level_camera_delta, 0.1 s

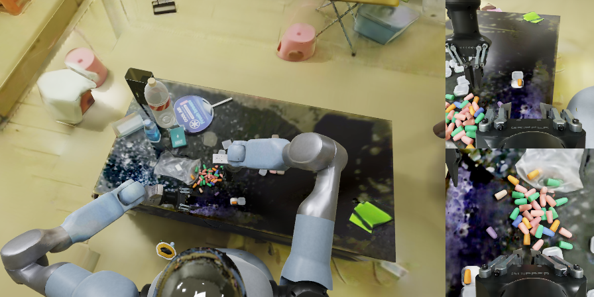R -6 1213 393, -20 98 0, 0 0 100, 13. L -106 1161 272, 82 57 2, 3 0 -100, 49. Camera 1253, -1 91 41, 100 1 0

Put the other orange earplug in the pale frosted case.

R497500504500500500501 L500500500500500500501
